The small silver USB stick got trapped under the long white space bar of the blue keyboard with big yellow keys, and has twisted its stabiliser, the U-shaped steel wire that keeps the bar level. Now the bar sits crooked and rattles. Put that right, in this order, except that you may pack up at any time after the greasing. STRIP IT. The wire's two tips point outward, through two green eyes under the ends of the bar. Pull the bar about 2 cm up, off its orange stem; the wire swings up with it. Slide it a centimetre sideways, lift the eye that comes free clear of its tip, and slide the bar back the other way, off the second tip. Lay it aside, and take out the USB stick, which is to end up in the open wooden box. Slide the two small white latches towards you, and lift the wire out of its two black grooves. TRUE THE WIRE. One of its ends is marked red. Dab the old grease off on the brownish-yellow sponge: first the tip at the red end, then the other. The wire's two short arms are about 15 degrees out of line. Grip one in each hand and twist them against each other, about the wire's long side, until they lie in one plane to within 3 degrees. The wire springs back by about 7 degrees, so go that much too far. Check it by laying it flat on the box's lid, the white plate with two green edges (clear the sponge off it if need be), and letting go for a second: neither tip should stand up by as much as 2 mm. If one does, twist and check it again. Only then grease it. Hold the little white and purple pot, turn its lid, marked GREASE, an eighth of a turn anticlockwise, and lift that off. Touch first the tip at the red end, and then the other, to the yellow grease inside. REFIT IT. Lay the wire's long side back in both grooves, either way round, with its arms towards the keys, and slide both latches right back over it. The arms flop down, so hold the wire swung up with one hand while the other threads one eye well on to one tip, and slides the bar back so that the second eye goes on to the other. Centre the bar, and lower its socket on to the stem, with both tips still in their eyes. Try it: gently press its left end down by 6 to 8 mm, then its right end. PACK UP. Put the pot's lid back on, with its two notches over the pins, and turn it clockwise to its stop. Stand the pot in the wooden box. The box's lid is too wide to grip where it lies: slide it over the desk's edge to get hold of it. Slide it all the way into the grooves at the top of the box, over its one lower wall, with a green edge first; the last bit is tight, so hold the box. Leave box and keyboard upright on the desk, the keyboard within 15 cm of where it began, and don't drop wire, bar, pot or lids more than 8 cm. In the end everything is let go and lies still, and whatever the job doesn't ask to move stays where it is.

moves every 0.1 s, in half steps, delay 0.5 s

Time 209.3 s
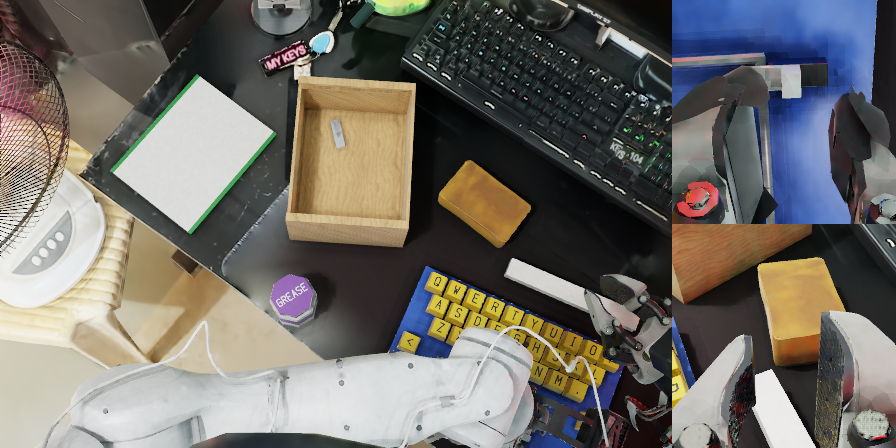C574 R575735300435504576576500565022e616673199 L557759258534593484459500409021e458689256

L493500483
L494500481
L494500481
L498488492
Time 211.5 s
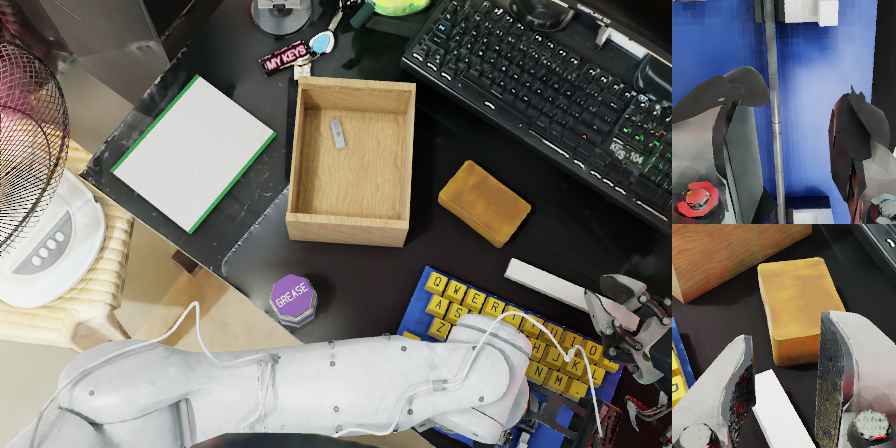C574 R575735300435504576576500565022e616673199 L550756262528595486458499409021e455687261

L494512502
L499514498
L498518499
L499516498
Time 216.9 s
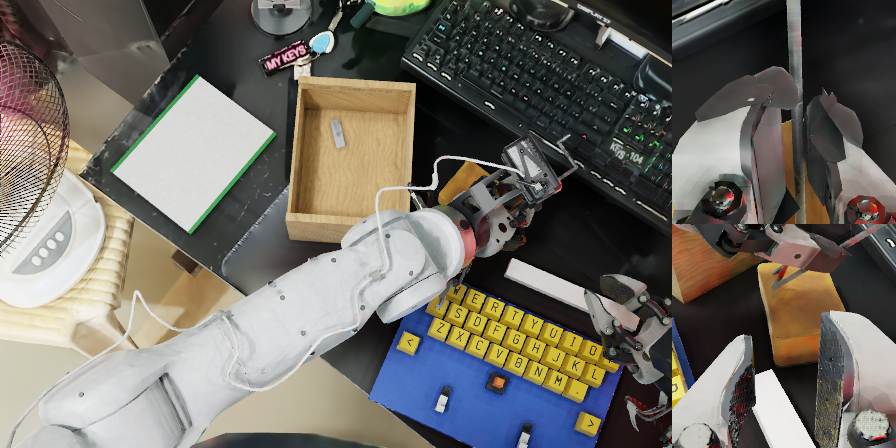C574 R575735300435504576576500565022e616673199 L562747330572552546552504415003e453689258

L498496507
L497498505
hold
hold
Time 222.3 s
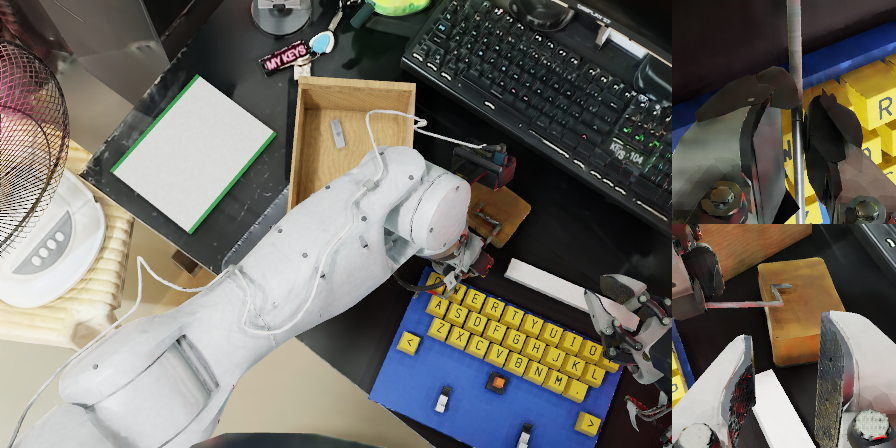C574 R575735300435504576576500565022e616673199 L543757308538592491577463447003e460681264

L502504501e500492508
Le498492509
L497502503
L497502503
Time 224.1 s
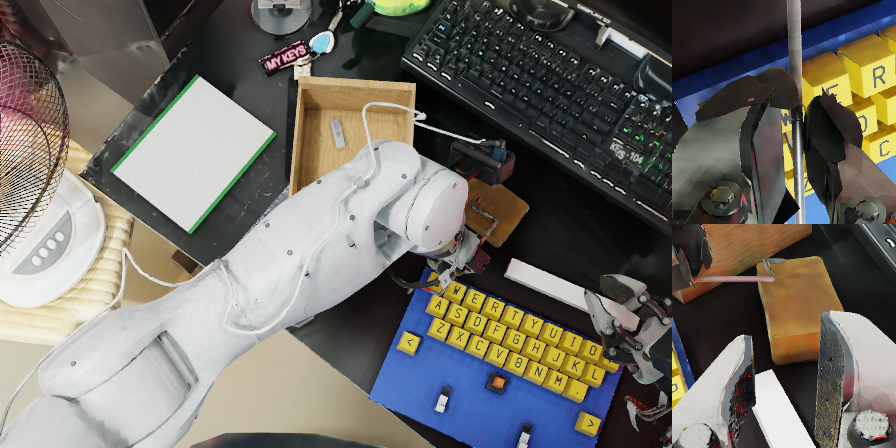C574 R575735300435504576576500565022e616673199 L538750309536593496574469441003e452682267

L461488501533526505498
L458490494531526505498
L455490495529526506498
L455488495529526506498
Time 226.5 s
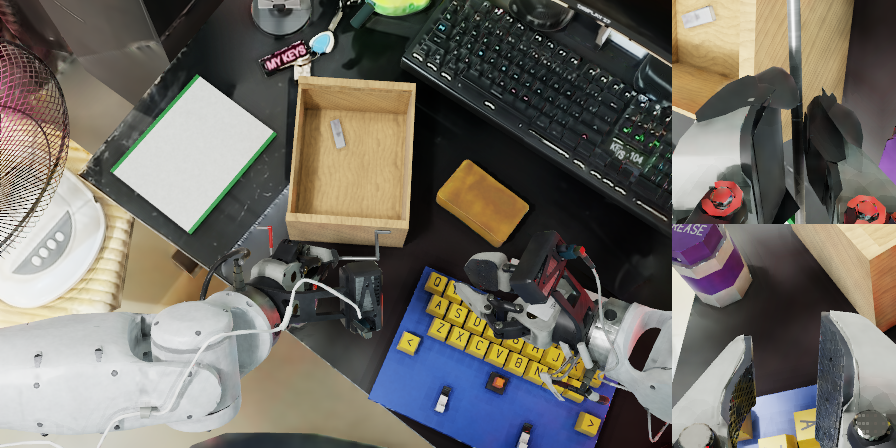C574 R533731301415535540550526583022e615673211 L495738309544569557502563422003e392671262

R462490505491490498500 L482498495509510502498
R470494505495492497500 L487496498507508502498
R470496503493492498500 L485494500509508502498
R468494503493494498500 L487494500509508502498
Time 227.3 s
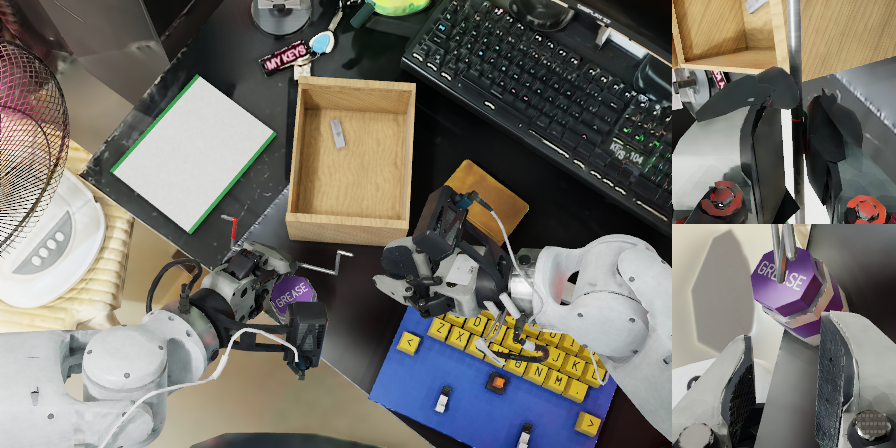C574 R511727302411542516534541585022e606678226 L485735308553558562486578439003e381663256

R486498502 L494498500504504501498
R486498502498496499500 L494498500504504501497
R488498502 L494498500
R494498502
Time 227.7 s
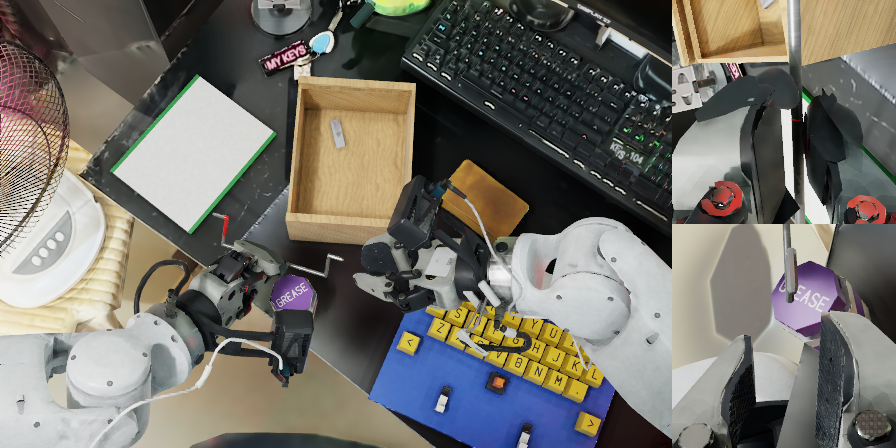C574 R507726302411544512532544584022e604678229 L483735308554556563483580443003e380662255

hold
hold
hold
R488508502
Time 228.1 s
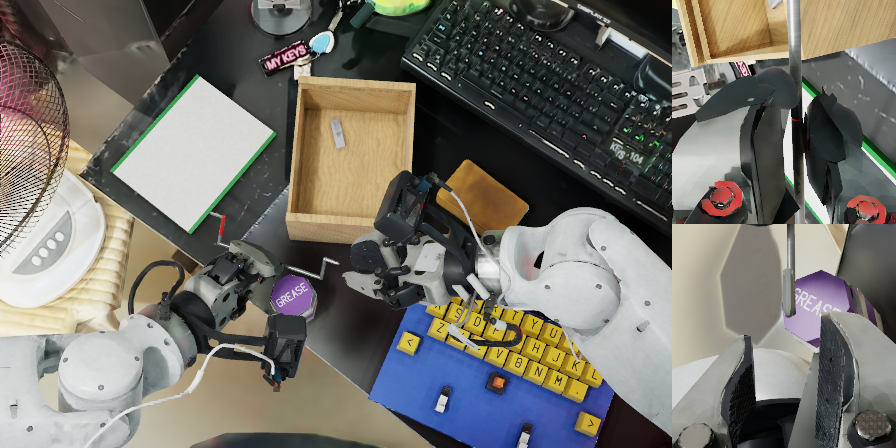C574 R504726302411544508530545584022e602679232 L481734308556554563481582446003e379661254

R478514504499498498500
R474514504
R484510503
R489506503
R486506502
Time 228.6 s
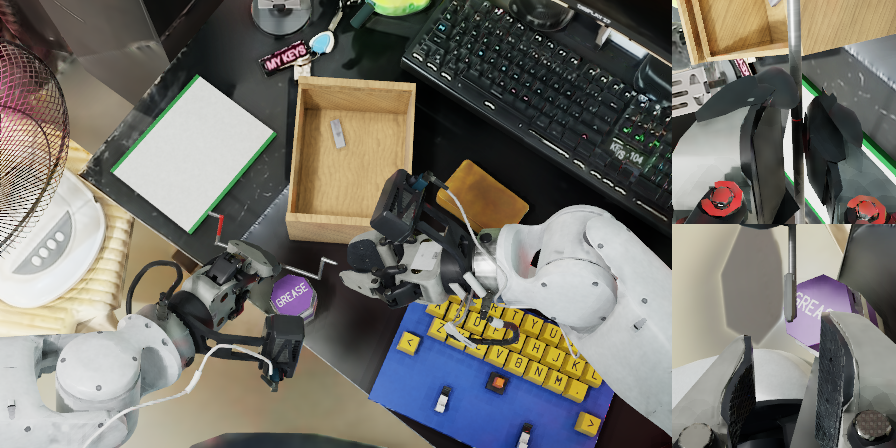C574 R503726302411545508531545584022e601679233 L481734308556554563481582446003e378660254

R484508501
R485508500
R487508500
R487508500
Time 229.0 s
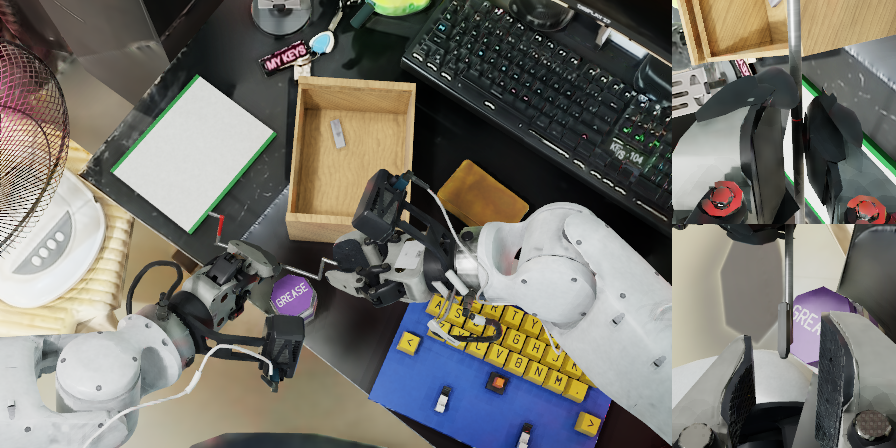C574 R500728303411545507530545584022e598680235 L481734308556554563481582446003e378660254

R492506500500500500478
R498504499500500500478
R500502500500500500489
hold
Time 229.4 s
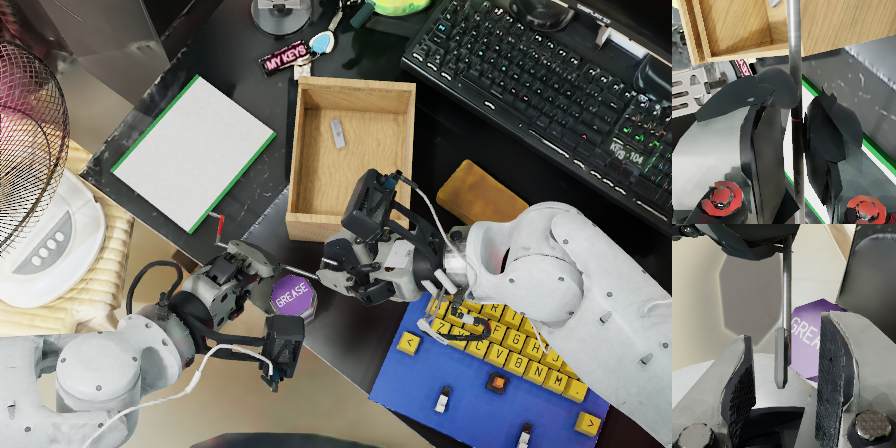C574 R497729303411545507530545584022e597681235 L481734308556554563481582446003e378660254

hold
hold
hold
hold
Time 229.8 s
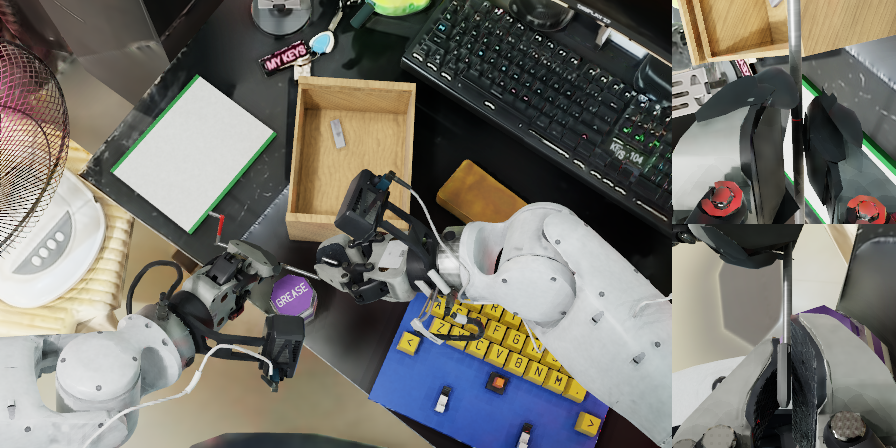C574 R496730303411545507530545584004e596681236 L481734308556554563481582446003e378660254

hold
hold
L500500500500500500517
L500500500500500500517
L500500500500500500514
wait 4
R499498498506500498498 L488486483493502496505
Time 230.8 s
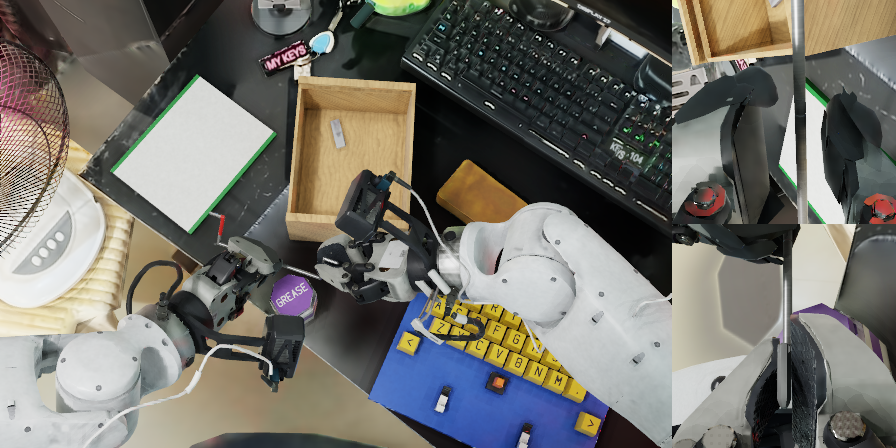C574 R496730303411546507530545584003e596681236 L481734308556554563481582446019e378660254

R499498498511500497498 L475472466485502492505
R499498496517500495498 L467474474476502489500
R499498498520500492498 L469484488471504486500
R499496496523500493498 L468488503471504486500
R499496496525500493498 L464492507469506488500
R500498494523500493498 L462492512469508488500
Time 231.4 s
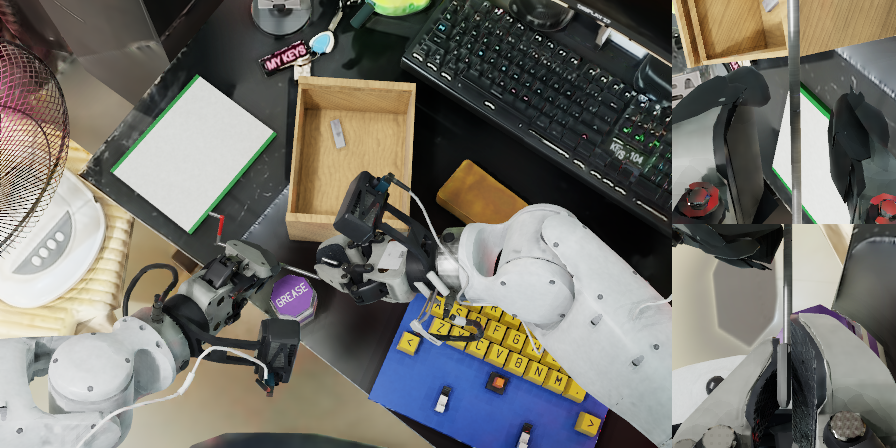C574 R496730303412546509531541586003e596681235 L479732304558556559483579442023e376657252

R498498494523498493498 L462494518471508488500
R498500494522498491498 L461496522472508490500
R498498492522500491498 L463498524470508490500
R498498492523500493498 L467496529470510490500
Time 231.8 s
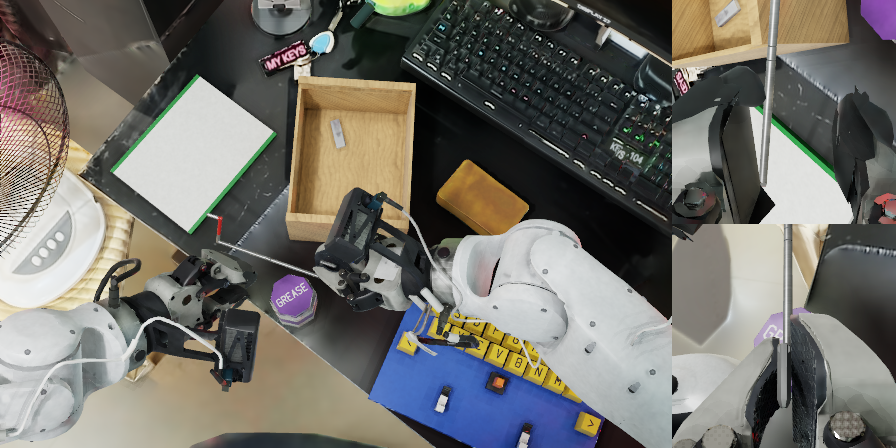C574 R496730303415550518533524591003e598682233 L474730301567562541488564424023e370648248

R498500492523498493498 L469496530470512490500
R500502494522500491498 L474494533472512490500
R498500494523500493498 L479494534472512490500
R498500492513498496498e500508485 L487496525484506494500
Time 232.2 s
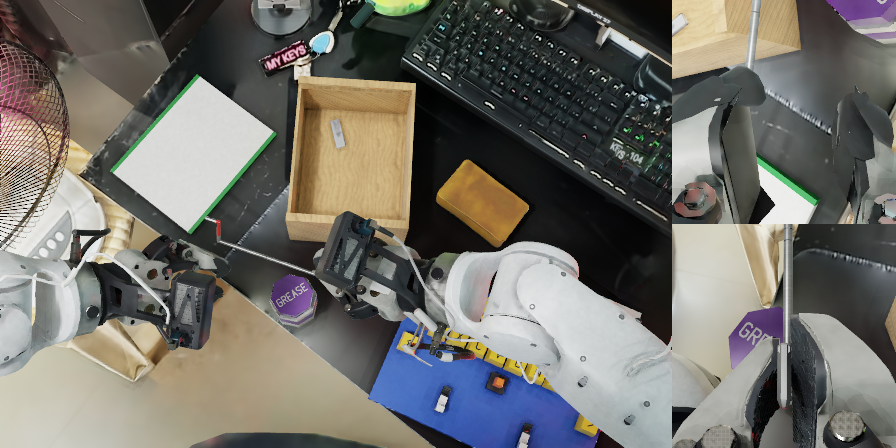C574 R495729303418551526534507594003e600682230 L467729302575562521486546412023e370645247

R498502494511498497498e500508485 L491496526486506496500
R499500498515500495498 L495494518480512496500
R499498496513500496498 L495496525482510497500
R500500494511500495498 L498496521484508496500
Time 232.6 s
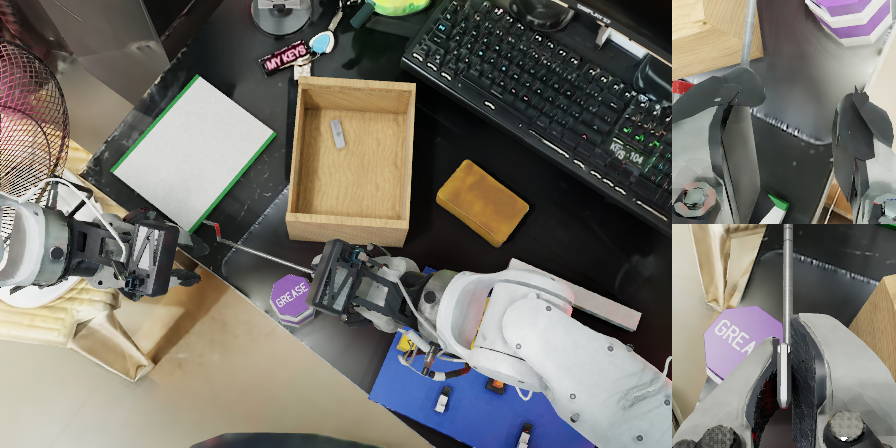C574 R495729302421551534534490594003e602682227 L463728305581559501480529406023e372646251

R499500496511500497498 L499496517484508496500
R499502496511500497498 L501496516484508496500
R501502496511500497498 L501496516487508498500
R499500496508500498498 L500500513494504500500e523490529
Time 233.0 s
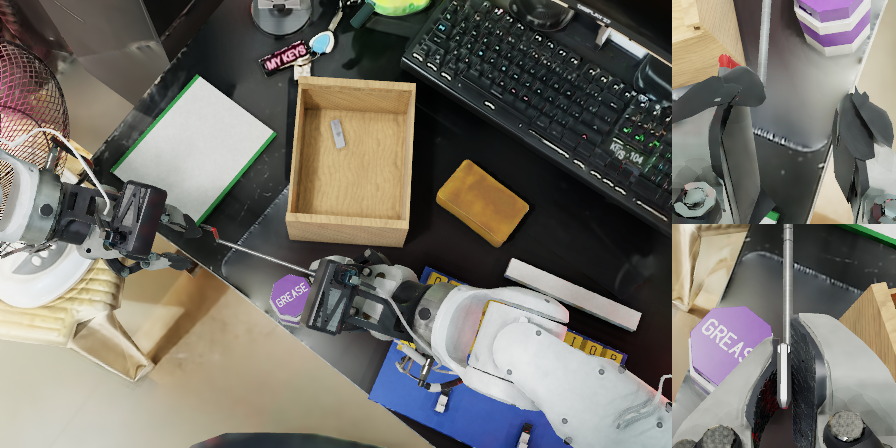C574 R495730301422549539533479592003e602683225 L462727309582555486473516405023e377650259

L500500506e509486516
L496502501
hold
hold
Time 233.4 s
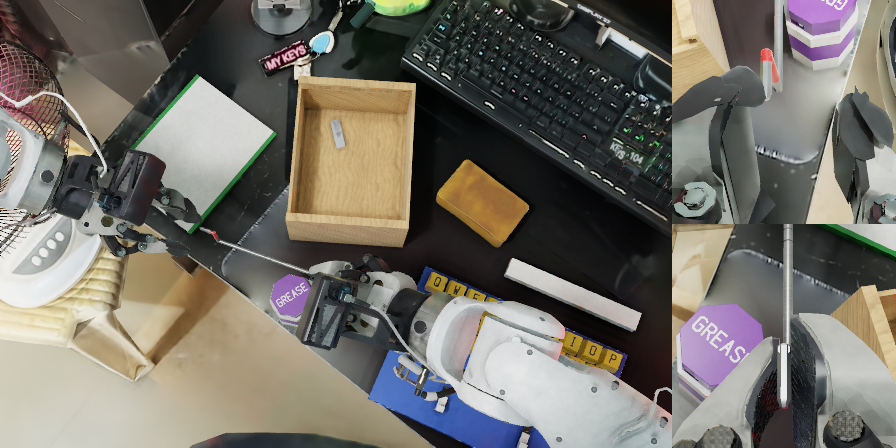C574 R495730301424548543532471590003e602683224 L462726311583551476468507406023e382652264

hold
hold
hold
L511506497
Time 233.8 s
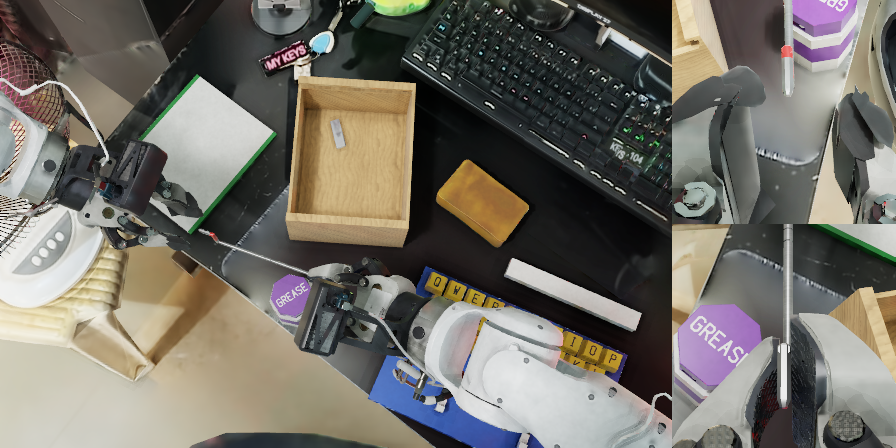C574 R495730301424548544532469589003e603683223 L462726312582550474467505406023e384651267

L521510494
L524510491498502501500
L519508494e513492515
L515508495e511488516
L511510495
L511508495
L513506494
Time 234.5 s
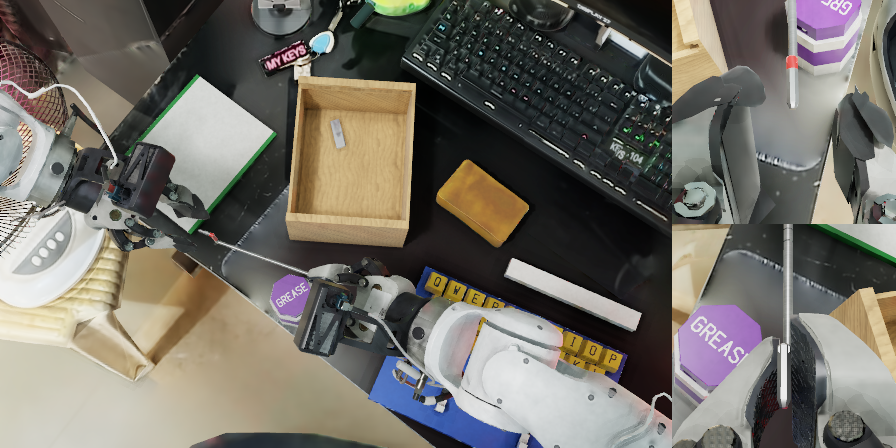C574 R495730301424548544532469589003e603683223 L464727312582551474467505406023e385651268

L513508494
L509506495500502500476e507490510
L505502496500502500476e505488511
L500500500501500502487
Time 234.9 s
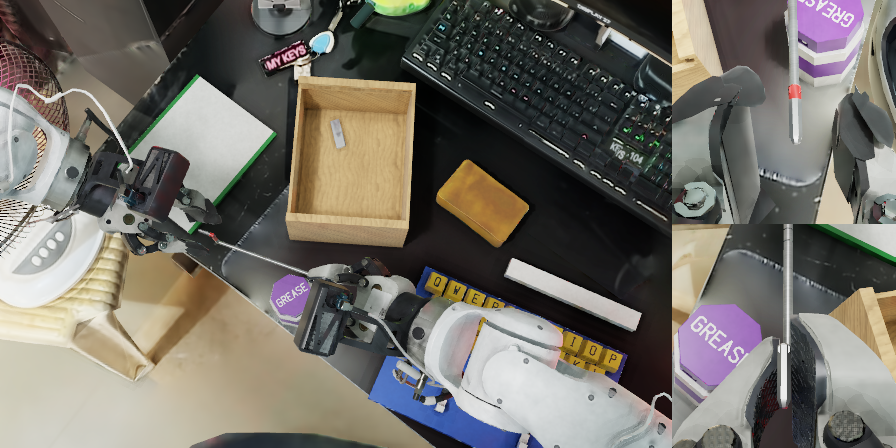C574 R495730301424548544532469589003e603683223 L467729311582551474467505406023e387650270

hold
hold
hold
hold
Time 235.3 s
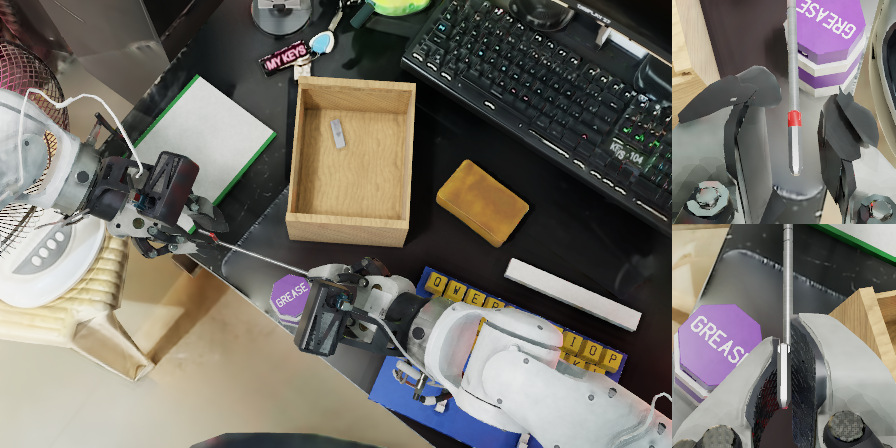C574 R495730301424548544532469589003e603683223 L469730310582550473466505406009e388650270

hold
hold
hold
R501500502492500502498 L498500501507500496497
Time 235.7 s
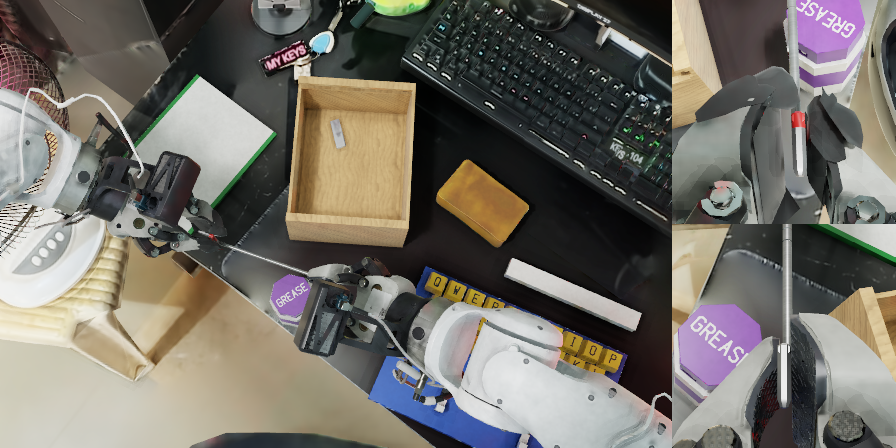C574 R495730301424548544532469589003e603683224 L469730310582551473467505406003e387649271

R501500502487500504498 L498500499513500494497
R501500504485498505498 L498500499513500494497
R503500503487500504498 L500500500513500496497
R504500505489500503498 L500498500513498496497
R501500504490500503498 L498500499511500497498
R501500504490500503498 L498500499509500495498e496492499
R503500503492500502498 L500500500507500496497e498492501
R503500503494500502498 L498500499506500498498
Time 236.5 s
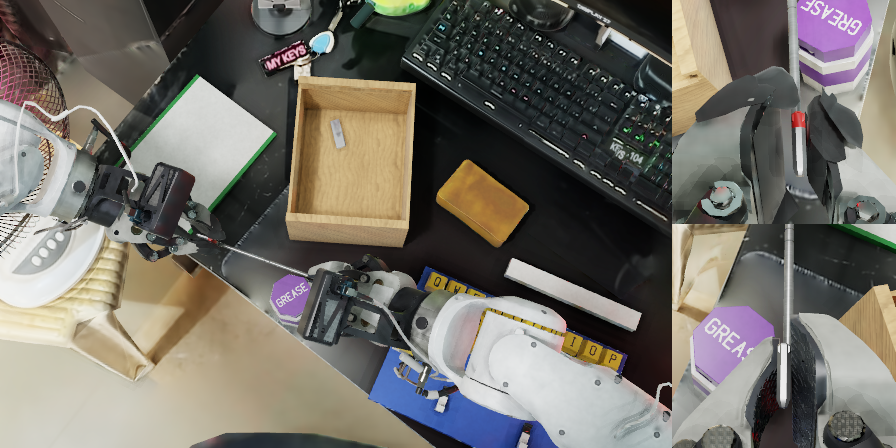C574 R495730301422549539533479592003e602683225 L469730310584550478466515407003e386649269

R501500504494500502498 L498500501506500498498
hold
hold
hold
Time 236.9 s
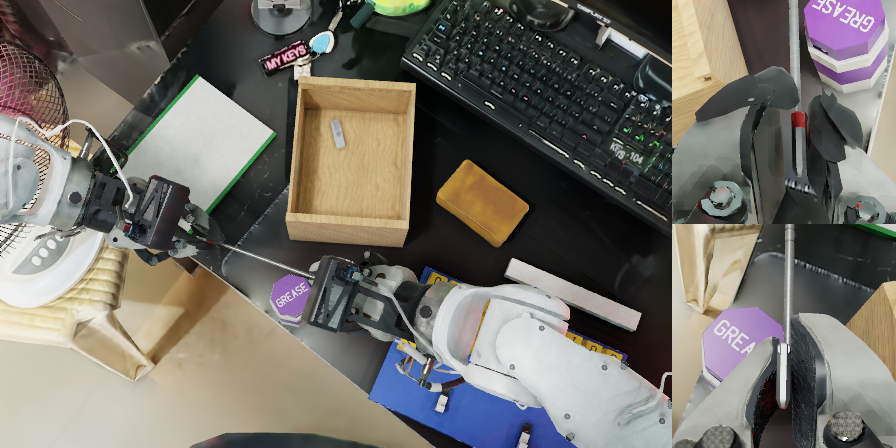C574 R495730301421550535533486593004e602683226 L469730310585549481467522408003e384648268

hold
R502502501503500497498 L500500500496500501498
R502502499507500496498 L500500500492500502498
R502500499510502497498 L501500502490500503498
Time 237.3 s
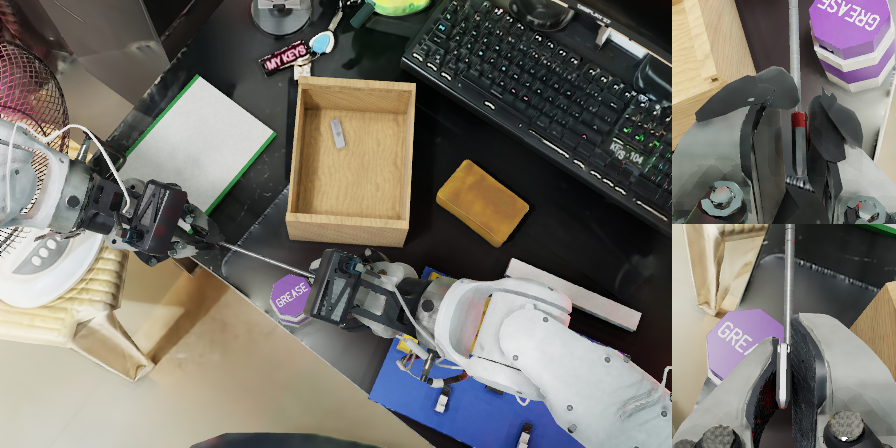C574 R495729301420550534533489594004e602683226 L469730310585549483467525409003e384648268

R502500499510502497498 L500500500490500503498
R502502499506500498498 L500500500494500502498
hold
hold
hold
